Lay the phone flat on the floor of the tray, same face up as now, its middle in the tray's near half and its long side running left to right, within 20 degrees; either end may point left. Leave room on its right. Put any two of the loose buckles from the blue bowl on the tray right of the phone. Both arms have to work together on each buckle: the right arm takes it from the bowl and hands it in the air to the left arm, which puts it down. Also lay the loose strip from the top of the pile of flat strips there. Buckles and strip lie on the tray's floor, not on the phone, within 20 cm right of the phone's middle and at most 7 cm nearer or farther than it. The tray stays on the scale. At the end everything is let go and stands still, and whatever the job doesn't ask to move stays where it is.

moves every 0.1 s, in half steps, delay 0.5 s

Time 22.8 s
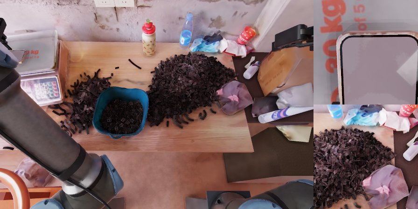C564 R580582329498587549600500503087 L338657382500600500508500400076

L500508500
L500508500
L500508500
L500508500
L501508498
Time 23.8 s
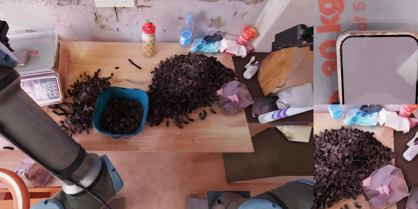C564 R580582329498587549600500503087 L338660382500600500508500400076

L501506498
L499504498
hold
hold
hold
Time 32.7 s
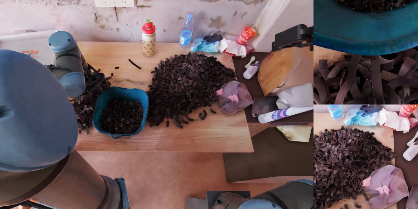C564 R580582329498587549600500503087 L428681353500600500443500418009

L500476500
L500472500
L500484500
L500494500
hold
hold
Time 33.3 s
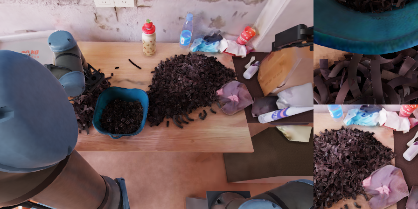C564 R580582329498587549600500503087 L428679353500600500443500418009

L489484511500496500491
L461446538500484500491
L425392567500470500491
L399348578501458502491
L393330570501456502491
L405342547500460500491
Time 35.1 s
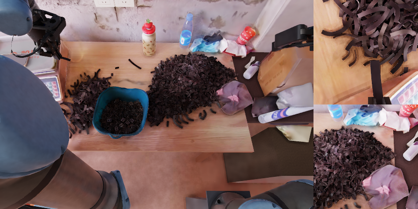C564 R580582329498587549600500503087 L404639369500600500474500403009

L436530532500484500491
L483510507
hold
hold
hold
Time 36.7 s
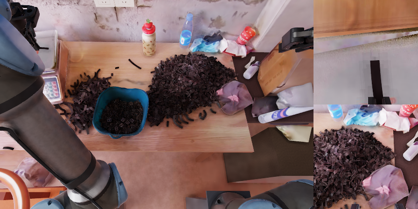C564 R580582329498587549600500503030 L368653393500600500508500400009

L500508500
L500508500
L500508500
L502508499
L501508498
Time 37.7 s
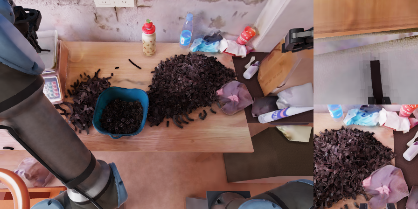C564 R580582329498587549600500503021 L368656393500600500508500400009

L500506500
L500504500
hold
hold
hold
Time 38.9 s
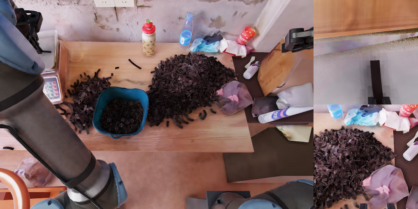C564 R580582329498587549600500503021 L368658392500600500508500400017

L498462501
L500462500
L499466502
L499478502
L499490502
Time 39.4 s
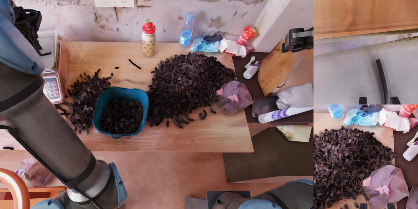C564 R580582329498587549600500503021 L368655392500600500508500400026

L500496500
L500496500
hold
hold
hold
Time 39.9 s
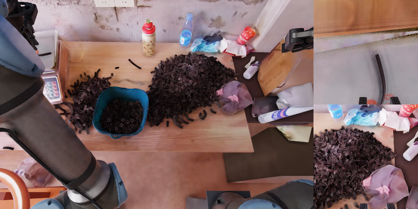C564 R580582329498587549600500503021 L368650392500600500508500400026

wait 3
R485508506498494499500
R442530523495480497500
R377564541488458495500
R313598544483438492500
R266626531480424489500
R235646498479414485500
R227656461479410483500
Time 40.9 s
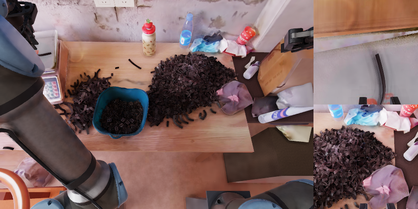C564 R577583330497588547600500507021 L368649392500600500508500400026

R327602460487442489500
R341600439487444491500
R343606415487440489500
R311634383484426486500
R364604395489442489500
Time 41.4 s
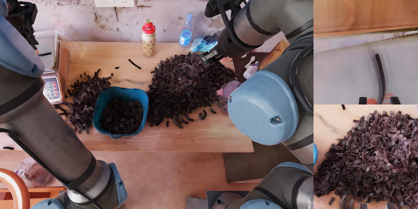C564 R525611334483595527578496562021 L368649392500600500508500400026

R420566429494464493500
R466530466497484497500
R493508491
hold
hold
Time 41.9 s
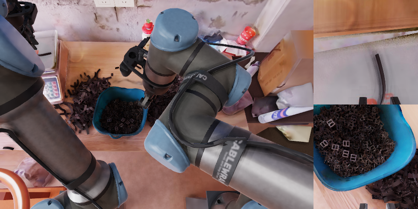C564 R489636314483598508541500591021 L368649392500600500508500400026

hold
R501502502500498500500
R499506502501492498500
R496514507503482495500
R491520511504472493500
R487526514506464492500
R485530515506456492500
R484536517507450490500
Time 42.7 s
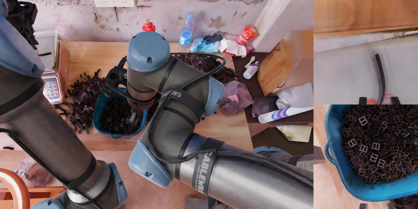C564 R484640310484599506533500595021 L368649392500600500508500400026

R482538518505446488500
R483542519505444488500
R483544519505440488500
R485546519504440486500
R485546519503440487500
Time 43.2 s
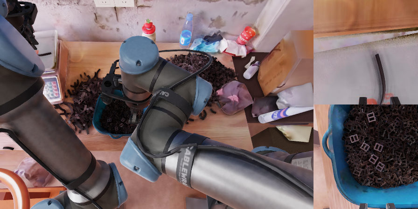C564 R482646313489599506504495600021 L368649392500600500508500400026

R486546516501444487500
R488544516501446489500
R492538515501452489500
R491534511499458490500
R492528508500464492500
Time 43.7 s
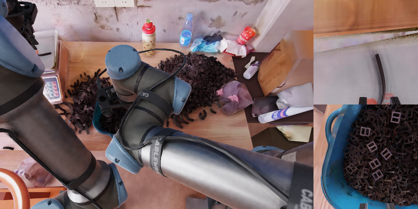C564 R479657317497600505458494591021 L368649392500600500508500400026

R493522506500474494500
R495514505501484496500
R498508501499494498500
R496500501
hold
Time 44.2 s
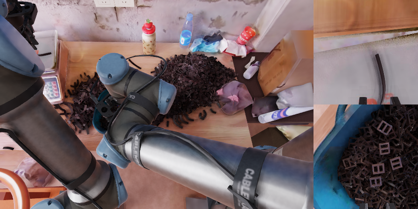C564 R477666320503600505428499569021 L368649392500600500508500400026

hold
hold
hold
R500508500496498501500
R499514498492498502500
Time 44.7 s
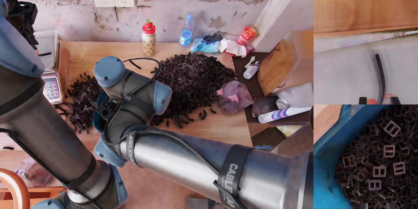C564 R477667321505600505423500564021 L368649392500600500508500400026

R499520498490500503500
R498518499492500502500
R500516500494500502500
R500514500494500502500
R500512500494500502500
R500512500
R498510501496500501500
R500510500494500502500
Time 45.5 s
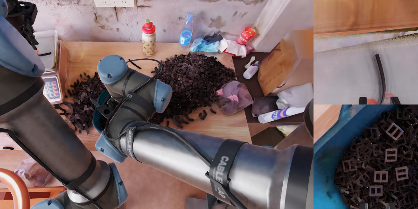C564 R477671320503600500423503563021 L368649392500600500508500400026

R500510500
R500508500
R500508500498500501500
R500508500
R500508500496500501500
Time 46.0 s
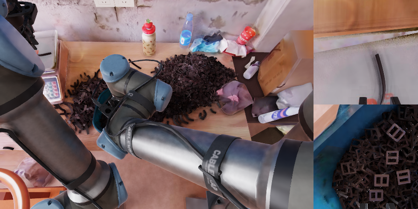C564 R476673320502600496423504563021 L368649392500600500508500400026

R500508500
R500508500496500501500
R500506500
R502508499496500501500
R500506500
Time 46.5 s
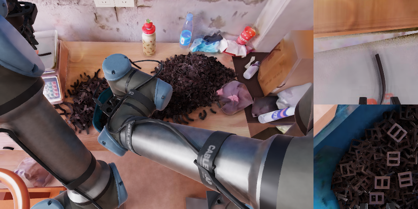C564 R476675320501600494422505563021 L368649392500600500508500400026

R500508500496500501500
R500506500
R500506500
R500504500498500501500
R500504500
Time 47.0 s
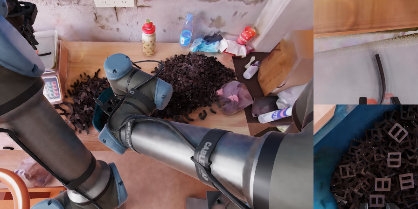C564 R477676320501600491422506563021 L368649392500600500508500400026

hold
hold
hold
R500502500500500500478
R500502500500500500478
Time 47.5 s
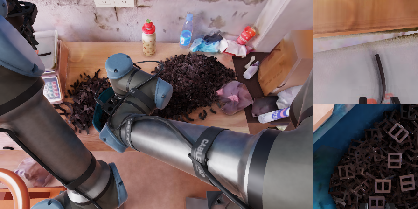C564 R476677320500599489422507563021 L368649392500600500508500400026

R500500500500500500479
R500500500500500500486
R500500500500500500486
R500500500500500500486
hold
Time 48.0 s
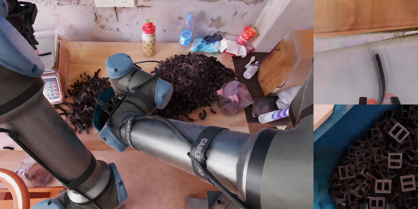C564 R476677320500599489422507563013 L368649392500600500508500400026

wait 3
R500488500
R500476500
R500464500
R499472502
R499484502
R500494500
R500498500
hold
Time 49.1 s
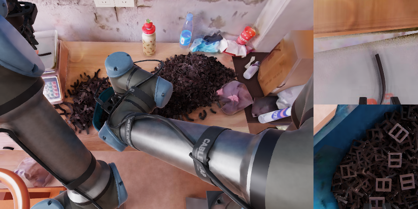C564 R477674320501599489422507563013 L368649392500600500508500400026

hold
hold
R494496502501502502490
R477490508500512508490
R453480517500524516490
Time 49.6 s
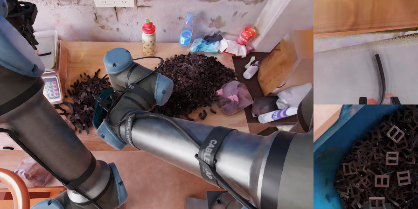C564 R476672320500599489422507563013 L368649392500600500508500400026

R430468530499538525490
R411456538499546532490
R400442545496552538490
R395428548493554541490
R398416552488556545490
R403408552484554546490
R412404550481550545490
R423406545480542541490
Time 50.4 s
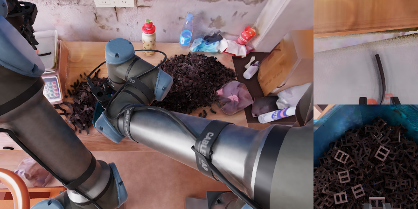C564 R460664327477597492443494582013 L368649392500600500508500400026

R436410539481536536490
R450422531482528532490
R465438522486520525490
R481462514492512515490
R491484507496506507490
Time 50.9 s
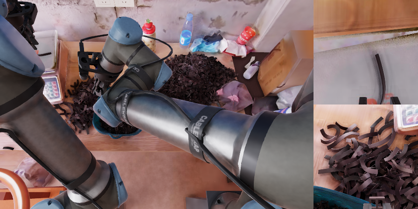C564 R439643338443582497484492598013 L368649392500600500508500400026

R499498502
hold
hold
hold
L511496487498502494500
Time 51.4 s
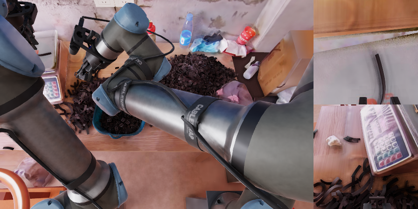C564 R432631343430571500500500600013 L368649392500600500508500400026

L542488451495506481500
L589472402494510462500
L633454359493512444500
L666436337496510433500
L682422334500508427500
L684416350505502430500
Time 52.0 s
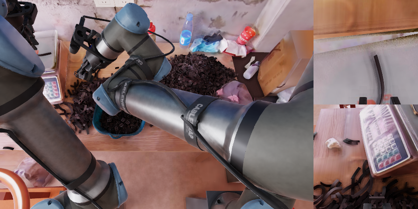C564 R432631343429571500500500600013 L371649390504600499507498400026

L667418376509496437500
L632432409509494450500
L584456445508494469500
L537480477503498487500
L509496493
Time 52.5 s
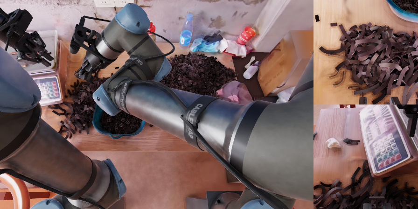C564 R432631343429571500500500600013 L407634355552585495497495400026

hold
hold
hold
L502504501
L506508500
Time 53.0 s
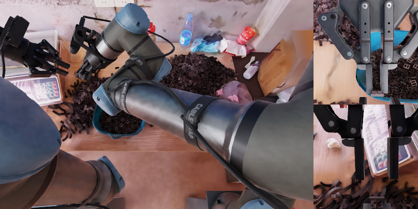C564 R432631343429571500500500600013 L425625343570571500500500400026

L509510502
L510510499
L509508502
L508508500
L506506500
L506506500
L506504500
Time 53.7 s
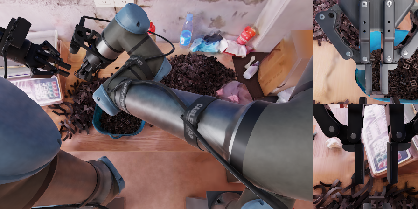C564 R432631343429571500500500600013 L426626343570571500500500400026

L506504500
L506504500
L506504500
L506504500
L506504500
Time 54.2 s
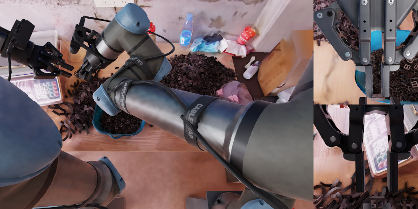C564 R432631343429571500500500600013 L428628343570571500500500400026

L504504501
L504504501
L504504501
L506504500
L506504498
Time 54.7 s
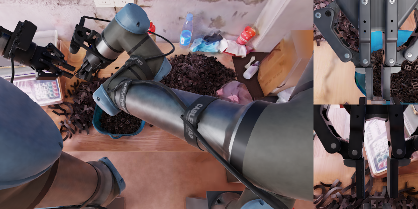C564 R432631343429571500500500600013 L429629343570571500500500400026

L504502499
hold
hold
hold
hold
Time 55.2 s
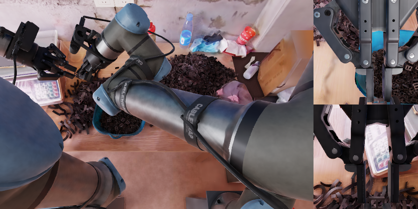C564 R432631343429571500500500600013 L429630343570571500500500400026

L502500501500500500474
L502500499500500500474
L500500500500500500475
L500500500500500500486
L500500500500500500486
L500500500500500500486
hold
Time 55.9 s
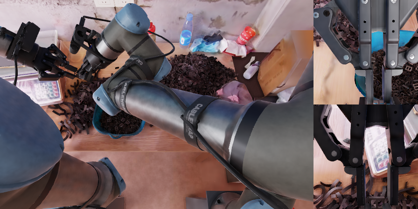C564 R432631343429571500500500600013 L430630343570571500500500400014

hold
R498498499502500499514
R499498498502500499508
R500498500500500500508
hold
R508488500 L492492500
R517482501 L483484499
R515484502 L484486500
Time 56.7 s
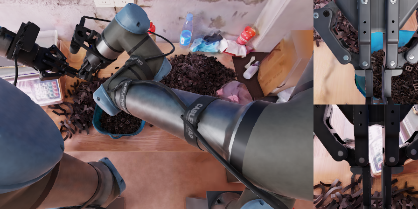C564 R432632343429571500500500600019 L430630343570571500500500400014

R509494502 L492494500
hold
hold
hold
L487502512
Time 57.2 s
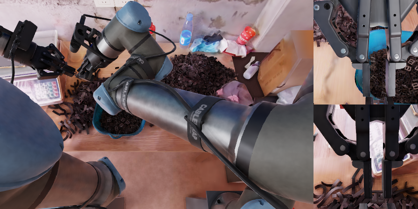C564 R433629343429570500500500600021 L428628343570571500500500400014

L455506538500498500490
L411516575500496500490
L370532607500494500490
L344554625500492500490
L330574627500492500490
L334588618500492500490
L350592601500494500490
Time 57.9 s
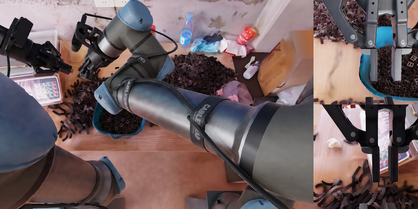C564 R434629343429571500500500600021 L421628349570571501501500400014

L382584575
L424560546500496500490
L466530520
L491508505
hold
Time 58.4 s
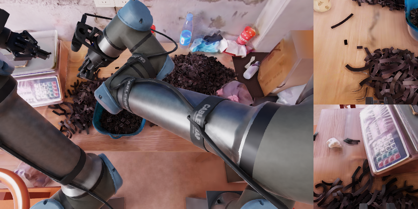C564 R434629343429571500500500600021 L385644376570571505507500400014

hold
hold
L500504500
L500510500
L500512500
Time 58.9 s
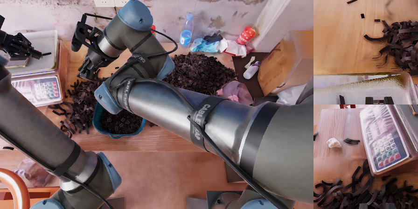C564 R434629343429571500500500600021 L375652382570571506509500400014

L500514500
L500512500
L501512498
L501510498
L501508498
L500508500
L502508499
L502508499
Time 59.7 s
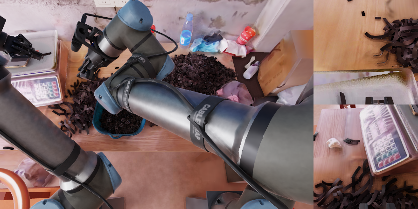C564 R434629343429571500500500600021 L375654382570571506509500400014

L502508499
L502508499
L502508499
L502508499
L502508499
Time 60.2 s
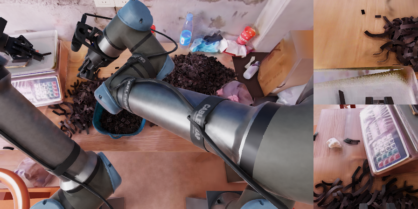C564 R434629343429571500500500600021 L375655382570571506509500400014

L501508498
L501508498
L502506499
L502504499
hold
